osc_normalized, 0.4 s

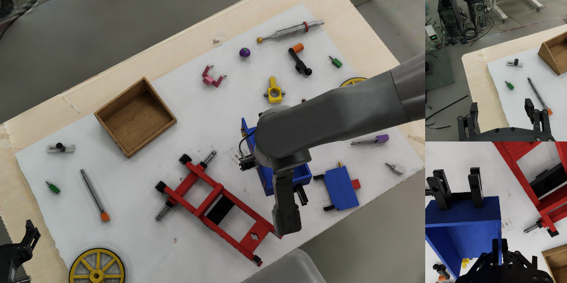R 360 -147 123, 13 -3 -99, 25 97 0, 5. L 465 317 194, 78 -22 -58, -28 -96 -1, 70. Camera 189 64 1038, 27 -16 -95, -51 -86 0

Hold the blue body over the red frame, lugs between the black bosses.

[0.069, 0.176, 0.056, 0.158, 0.223, 0.315, 1.00, 0.000, 0.000, 0.000, 0.000, 0.000, 0.000, -1.00]
